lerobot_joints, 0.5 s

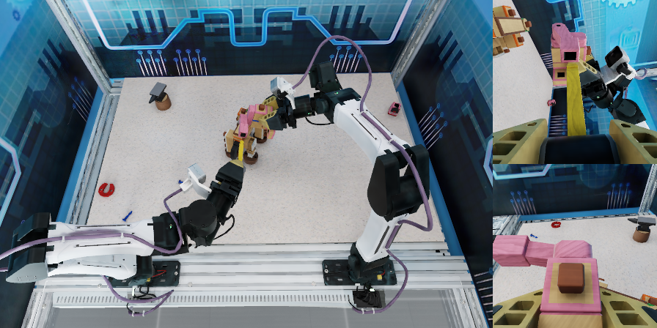R joints 16 103 87 -30 -65 -40, 369 -37 263, 1 95 -30, 100 -3 -7, 31. L joints -80 60 34 21 -55 -84, 193 31 279, 91 -41 -5, -2 -18 98, 46. Camera -165 -2 933, 49 1 -87, -1 -100 -2
{"right_j1.pos": 16.3, "right_j2.pos": 103.0, "right_j3.pos": 87.0, "right_j4.pos": -30.1, "right_j5.pos": -65.0, "right_j6.pos": -40.3, "right_grip.pos": 33, "left_j1.pos": -79.5, "left_j2.pos": 60.0, "left_j3.pos": 33.7, "left_j4.pos": 21.2, "left_j5.pos": -54.7, "left_j6.pos": -84.0, "left_grip.pos": 50}

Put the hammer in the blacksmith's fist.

{"right_j1.pos": 16.3, "right_j2.pos": 103.0, "right_j3.pos": 87.0, "right_j4.pos": -30.1, "right_j5.pos": -65.0, "right_j6.pos": -40.3, "right_grip.pos": 19, "left_j1.pos": -77.7, "left_j2.pos": 61.2, "left_j3.pos": 33.9, "left_j4.pos": 22.3, "left_j5.pos": -53.1, "left_j6.pos": -83.7, "left_grip.pos": 35}
